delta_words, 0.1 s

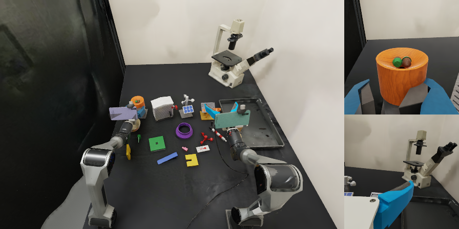R 262 642 638, -8 3 100, 100 -4 9, 151. L -234 744 730, 9 13 99, 100 0 -9, 112. Camera 858, -1 75 66, 100 1 0

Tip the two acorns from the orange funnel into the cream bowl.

R right 0 L right 1 down 3 away 10 tipaway 0 close 1
